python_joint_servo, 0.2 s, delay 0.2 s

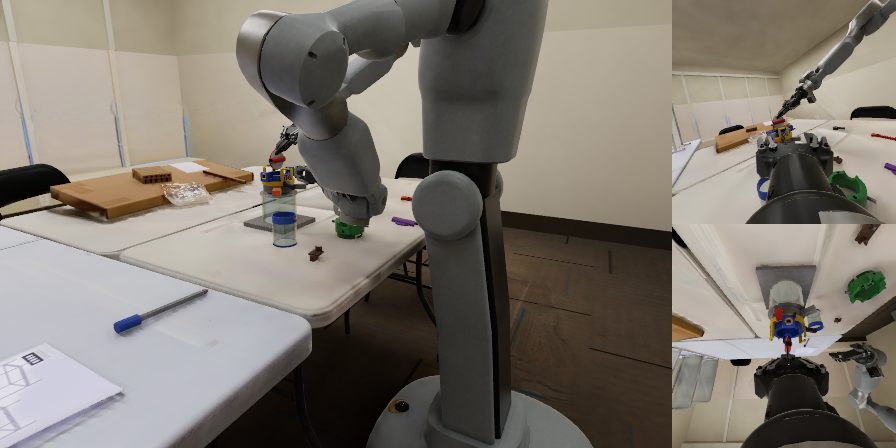R joints 33 55 -104 83 -98 -15 39, 522 1 209, 5 87 -50, -100 6 1, 4. L joints 45 -20 63 -120 -17 -32 -44, 356 81 187, 79 -61 1, -61 -78 -16, 67. Camera -246 975 371, 49 -82 -29, -86 -51 0
right.servo_j([0.578, 0.956, -1.816, 1.450, -1.708, -0.259, 0.676])
right.gripper.move(0.004)
left.servo_j([0.790, -0.340, 1.106, -2.088, -0.302, -0.551, -0.772])
left.gripper.move(0.067)

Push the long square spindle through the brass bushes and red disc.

right.servo_j([0.556, 0.952, -1.814, 1.442, -1.708, -0.290, 0.677])
right.gripper.move(0.000)
left.gripper.move(0.068)
